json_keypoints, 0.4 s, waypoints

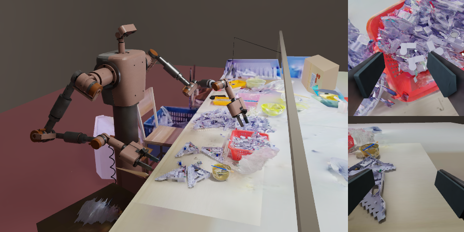R 370 -410 132, 94 0 -35, -1 -100 -1, 78. L 735 224 167, 49 -11 -86, -37 -93 -9, 55. Camera 942 -1679 895, -32 88 -34, 94 34 0
{"right": {"points": [257.2, -409.6, 174.2, 370.0, -361.1, 132.7, 369.1, -459.1, 131.4]}, "left": {"points": [676.1, 237.3, 270.9, 721.5, 189.6, 163.9, 748.8, 258.8, 170.7]}}

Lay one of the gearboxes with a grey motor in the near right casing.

{"right": {"points": [293.9, -394.6, 186.2, 389.0, -345.8, 122.7, 404.9, -407.7, 131.7]}, "left": {"points": [676.1, 237.3, 270.9, 721.4, 189.5, 163.8, 748.9, 258.9, 170.7]}}
